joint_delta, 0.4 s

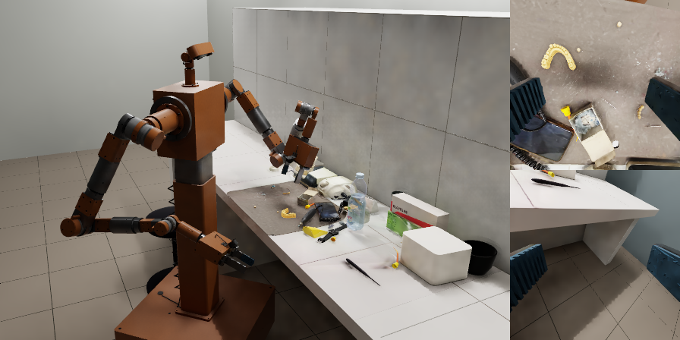R joints 68 -70 -83 -119 12 30 -8, 380 -398 45, 93 -2 -37, 9 -95 29, 88. L joints -128 -91 124 -113 -62 137 51, 367 178 146, -28 -21 -94, -77 63 9, 88. Camera 851 -1619 849, -32 88 -34, 94 34 0

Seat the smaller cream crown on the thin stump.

R499496499500497499499500 L520488507534516474575500
